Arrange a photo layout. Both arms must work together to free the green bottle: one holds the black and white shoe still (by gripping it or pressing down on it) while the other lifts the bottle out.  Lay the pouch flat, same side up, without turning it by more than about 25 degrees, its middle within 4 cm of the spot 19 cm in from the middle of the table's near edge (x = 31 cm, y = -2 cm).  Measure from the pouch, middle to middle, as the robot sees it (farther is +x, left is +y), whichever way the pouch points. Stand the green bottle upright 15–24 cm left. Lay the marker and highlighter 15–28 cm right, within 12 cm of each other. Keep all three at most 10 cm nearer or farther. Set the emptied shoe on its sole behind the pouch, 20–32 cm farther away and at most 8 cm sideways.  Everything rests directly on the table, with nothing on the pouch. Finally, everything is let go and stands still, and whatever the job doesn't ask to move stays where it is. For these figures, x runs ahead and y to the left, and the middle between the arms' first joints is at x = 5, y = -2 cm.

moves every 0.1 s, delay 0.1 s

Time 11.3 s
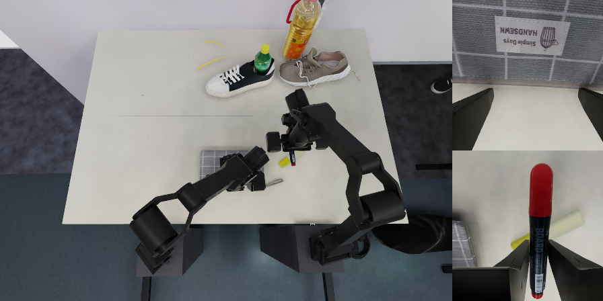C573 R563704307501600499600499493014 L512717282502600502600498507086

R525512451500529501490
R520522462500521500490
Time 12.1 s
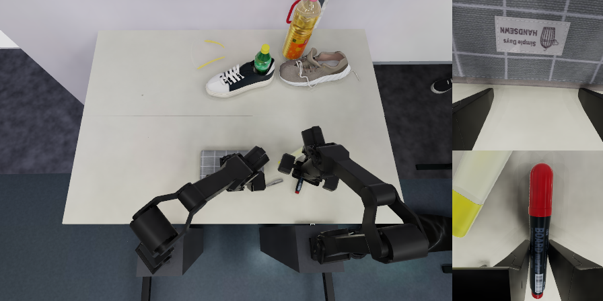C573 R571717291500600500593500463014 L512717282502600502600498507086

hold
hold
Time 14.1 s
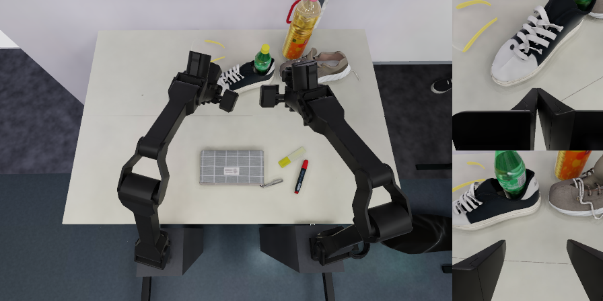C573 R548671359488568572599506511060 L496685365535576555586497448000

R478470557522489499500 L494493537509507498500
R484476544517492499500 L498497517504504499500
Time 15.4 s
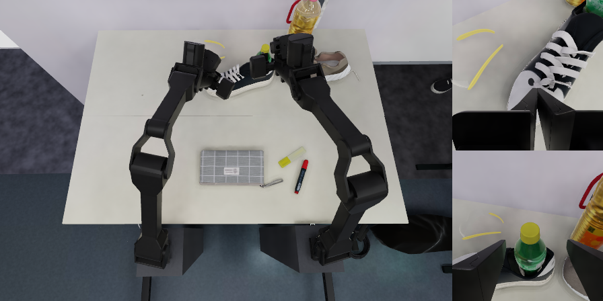C573 R540664381477548585597500526060 L498693378540571558582501443000

R492517522 L501515503
R493512519 L500514501
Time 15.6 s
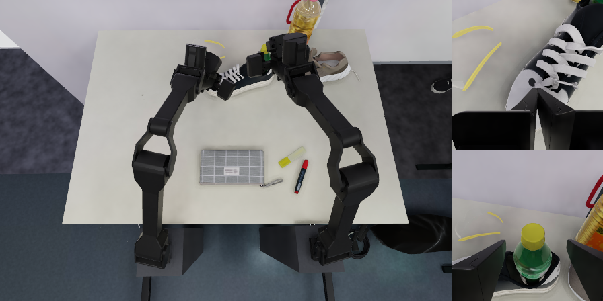C573 R538669386477549584596500526060 L498696379540571558582501443000

R494509518 L501513501
R496505510500500500460 L501509500
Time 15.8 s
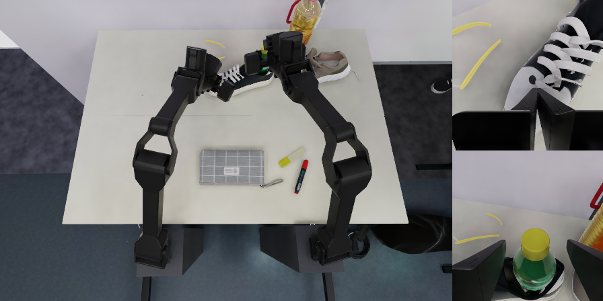C573 R537671390477548584596500527060 L498699379540571558582501443000

R499501503500500500460 L500503500
R500500500500500500460
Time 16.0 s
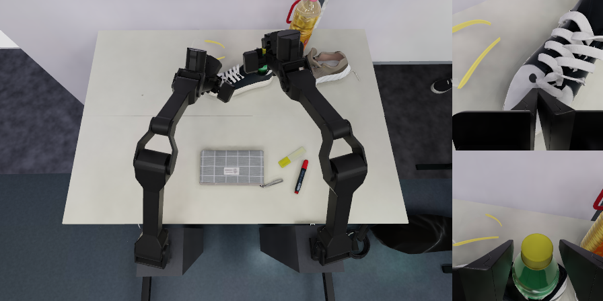C573 R536672391476549584596500527026 L498699379540571558582501443000

R500500500500500500475
R500500500500500500478
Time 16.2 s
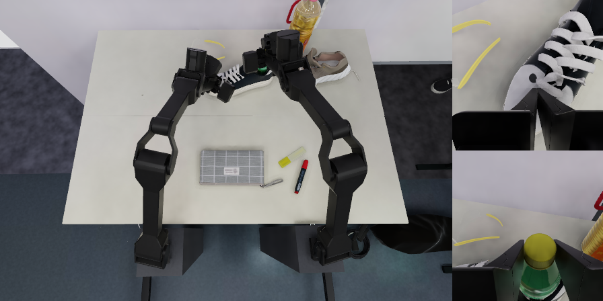C573 R536672391476549584596501527023 L498699379540571558582501443000

R501500500500500500478
R500500500500500500478
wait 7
R500487500
R500474499
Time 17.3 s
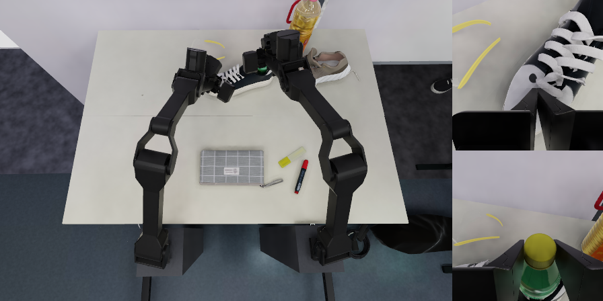C573 R536672391476549584596501527023 L498700379540571558582501443000

R500461498
R499452498
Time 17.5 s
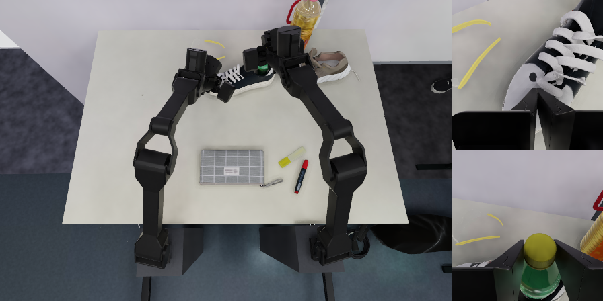C573 R536666391477550583596501527023 L498700379540571558582501443000

R497448496
R496447494
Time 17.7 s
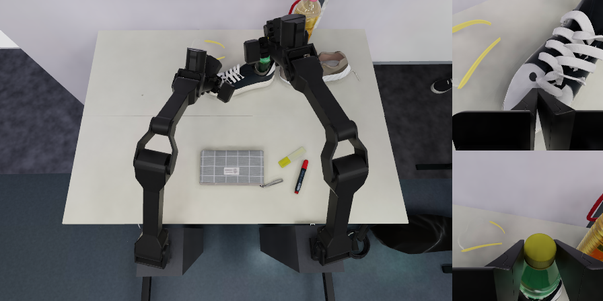C573 R536658391477550584596500527023 L498700379540571558582501443000

R496457493
R496467494502500500490
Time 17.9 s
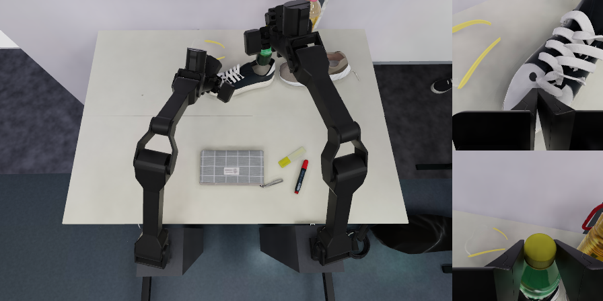C573 R535648390477549584596500527023 L498700379540571558582501443000

R489485486502498500490 L499486498
R482496478501496500490 L497472497
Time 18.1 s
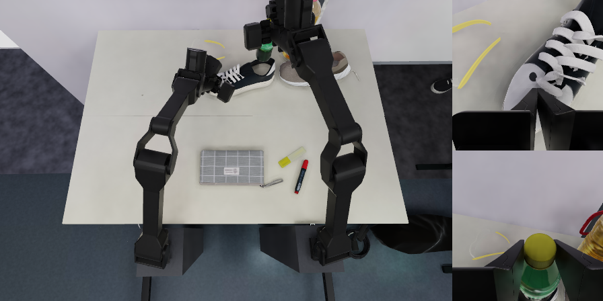C573 R533643388477549584596500527023 L498699379539572558582501443000

R469502463500493500490 L483459486501499500500
R461502453501491501490 L471452476503497500500
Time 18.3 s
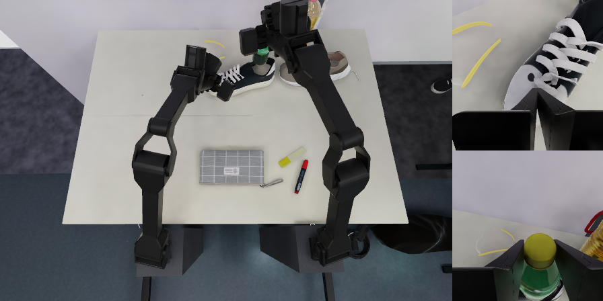C573 R528644381473550583595500531023 L496692377539571558582500443000

R457502448501490501490 L453464471504489499500
R458503447501490500490 L443475472505481499500
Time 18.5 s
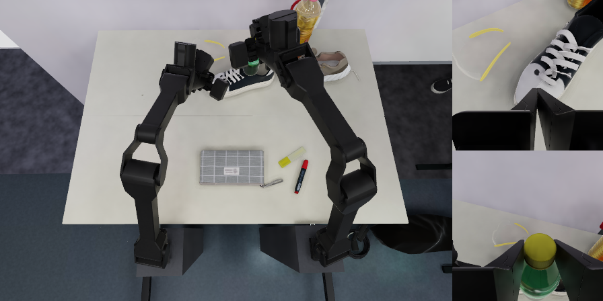C573 R520645373468549581593500537023 L490685372537570560584501446000

R459506447501491500490 L438482474505477499500
R458507448501491501490 L437481475505477499500
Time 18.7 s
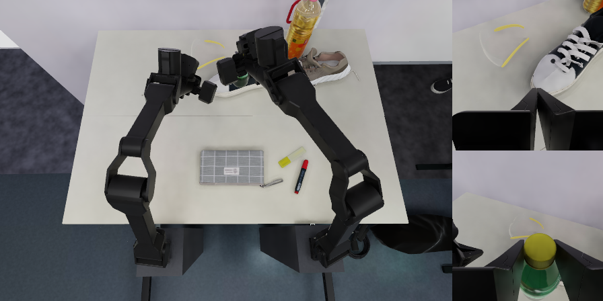C573 R512646363463549579590500543023 L478681367529568567591502459000

R457509448501491501490 L437482474506478499500
R458512448500490500490 L437483474506478499500
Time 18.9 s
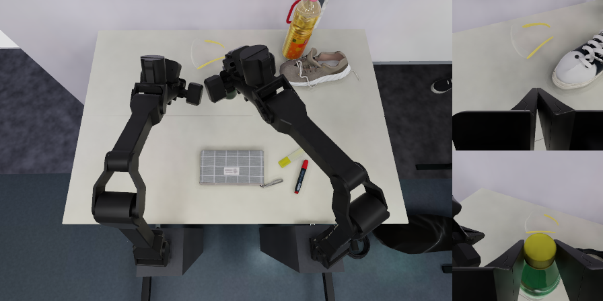C573 R501649349456549575587500550023 L462677360516565574597503477000

R459514449501490500490 L436482474506477499500
R459516450501491501490 L437481474506477499500
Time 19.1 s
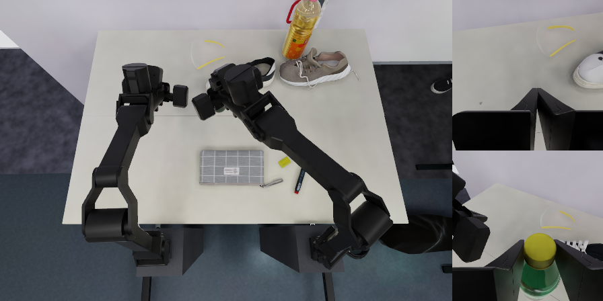C573 R492652339451549572582500557023 L449673355504562578600503493000

R459517450501491501490 L439482474506478499500
R459519450500491501490 L442483475505479499500
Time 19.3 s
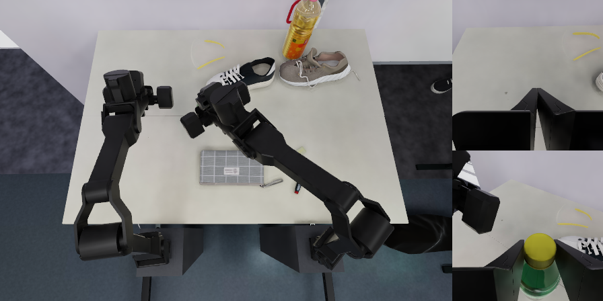C573 R484656329447549569579500561023 L437670350491559580600502509000

R460520451500491500490 L456487481504484500500
R459521451500490500490 L469490487503489500500
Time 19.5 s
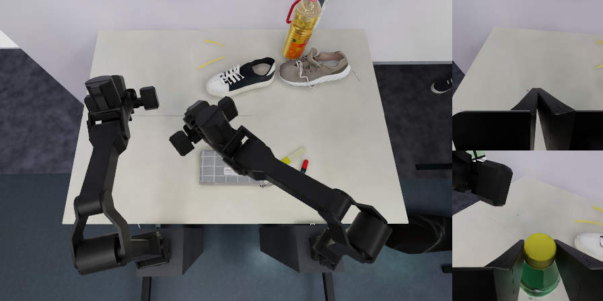C573 R478659321443549566576499565023 L428668347483558580598501520000

R465524459500492501490 L486494494502495500500
R472528466500494501490 L495496498
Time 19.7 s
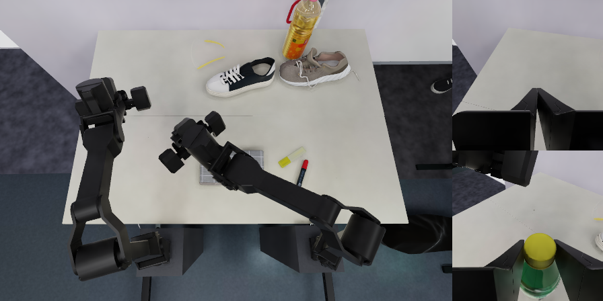C573 R470664311439549562571499570023 L423667345478556580597501526000

R485532482
R493533492 L500498500
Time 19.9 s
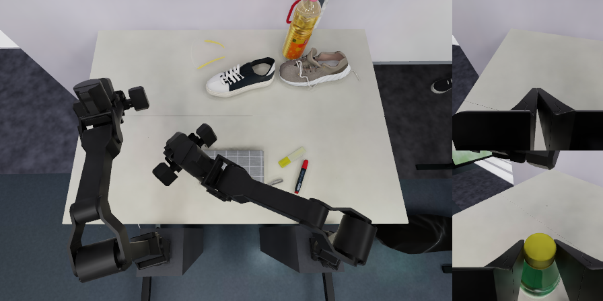C573 R465670305437549560569500573023 L423667345478556580596501526000

R498526500 L500497500
R499516501 L500497500
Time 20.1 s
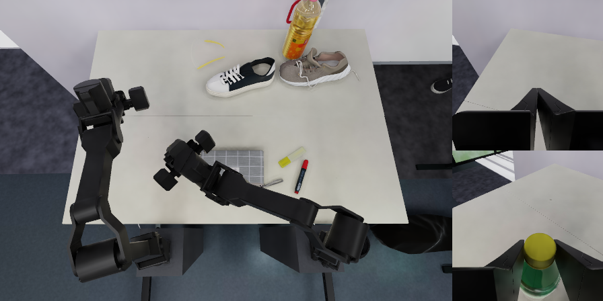C573 R464679304437550560569499573023 L423667345478556580596501526000

R498510500 L500497500
R498509500 L500497501
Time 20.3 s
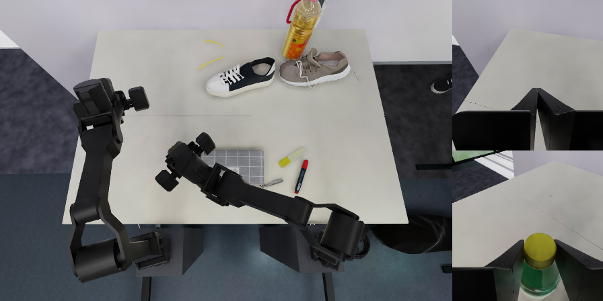C573 R464681305437549560569500573023 L423667345478556580596501526000

R499505500 L500498500
L500497500
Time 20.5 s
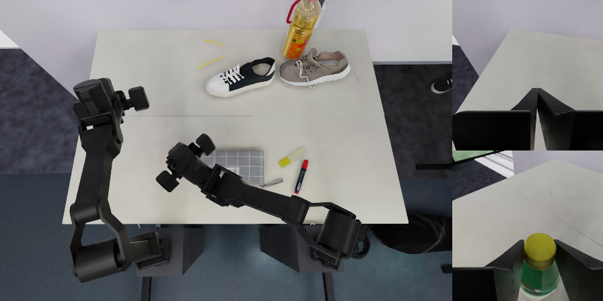C573 R464683305437549560569500573023 L423667345478556580596501526000

L500498500
L500498500
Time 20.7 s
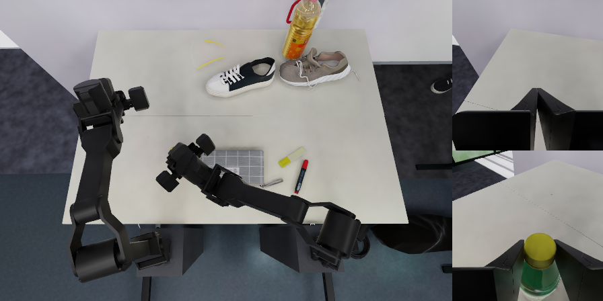C573 R464683305437549560569500573023 L423666345478556580596501526000

L500498500
L500498500
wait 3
R500500500500500500524
R500500500500500500524
R500500500500500500522
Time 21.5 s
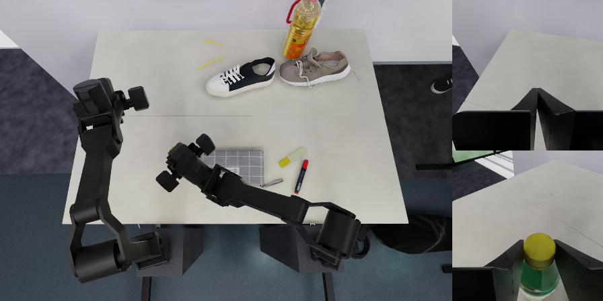C573 R464682305436548560569500573034 L423666345478556580596501526000

hold
hold
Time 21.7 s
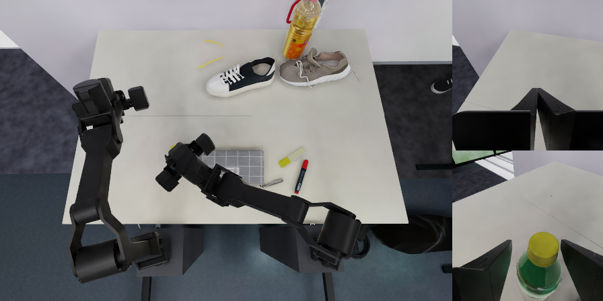C573 R464682305436548560569500573045 L423666345478556580596501526000

hold
hold
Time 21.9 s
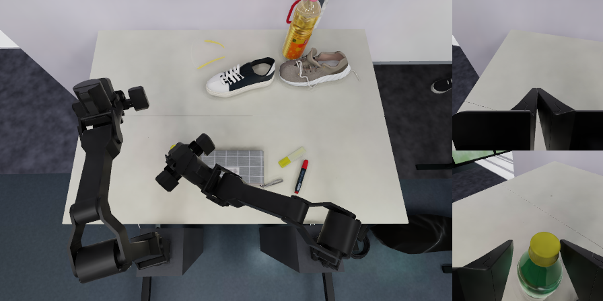C573 R464682305436548560569500573045 L423666345478556580596501526000

hold
R503486498
R505473496
R516466505500501500511
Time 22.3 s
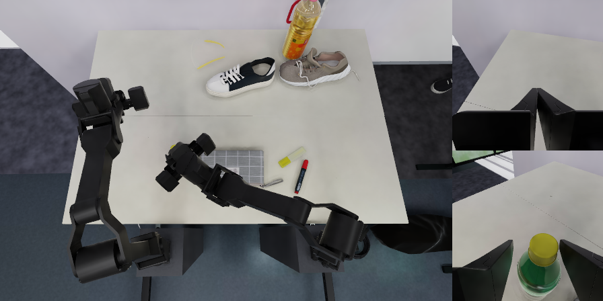C573 R465679304436548560569500573045 L423666345478556580596501526000

R527464516500503499511
R538482534498506497505
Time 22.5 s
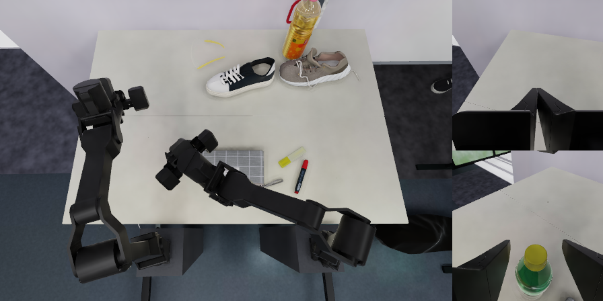C573 R468672306437548561570500572055 L423666345478556580596501526000

R541500544497507496500
R544511550497507496500
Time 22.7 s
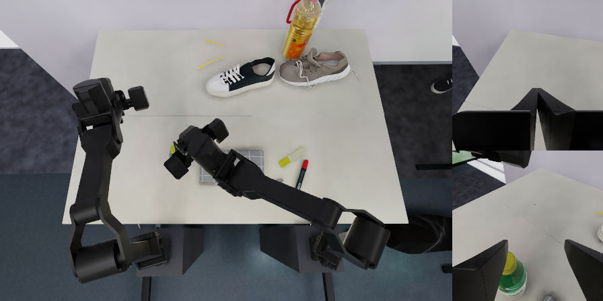C573 R478669316442551564574500567055 L423666345478556580596501526000

R544511549497507496500
R543511550497507496500
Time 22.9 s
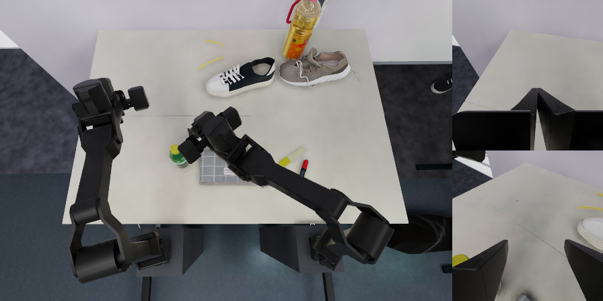C573 R488670326447554566577499563055 L423666345478556580596501526000

R543510550497507496500
R543509550497507496500
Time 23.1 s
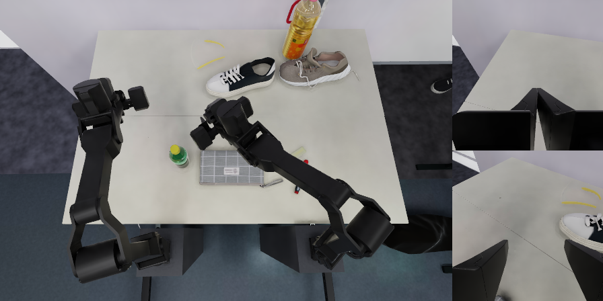C573 R494672333451556567580499560055 L423666345478556580596501526000

R543510549496507496500
R543509550496508497500
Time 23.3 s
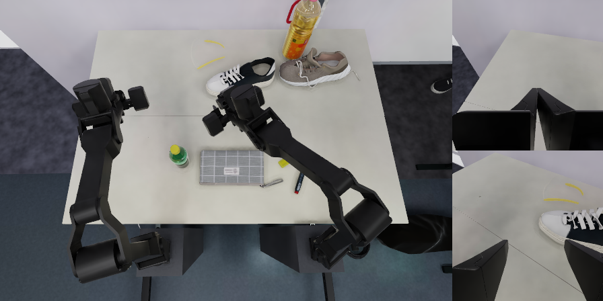C573 R506674346457559568584498555055 L423666345478556580596501526000

R543509550497508497500
R544510550497507496500
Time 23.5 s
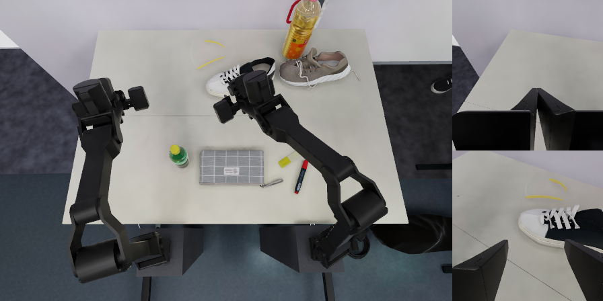C573 R512675354461561569586498551055 L423666345478556580596501526000

R543510549496507496500
R544509550496507496500
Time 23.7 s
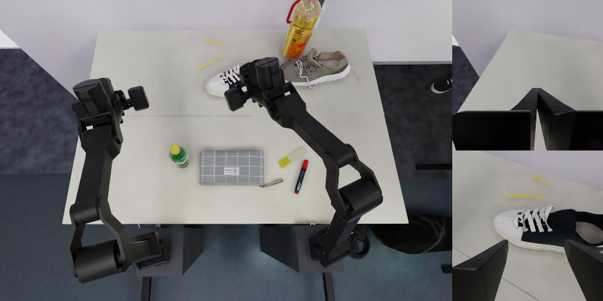C573 R524678366467564569589496546055 L423666345478556580596501526000

R544509550497507496500
R542509548497507496500
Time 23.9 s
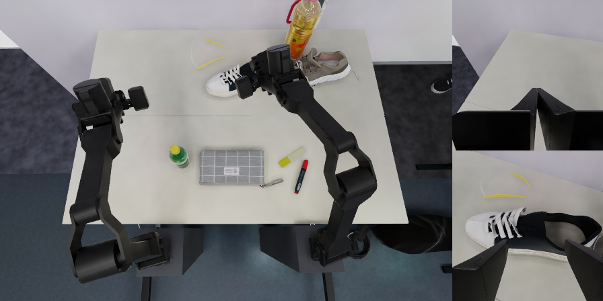C573 R530679374471566569591496542055 L423666345478556580596501526000

R540509546497507497500
R530506535498505498500
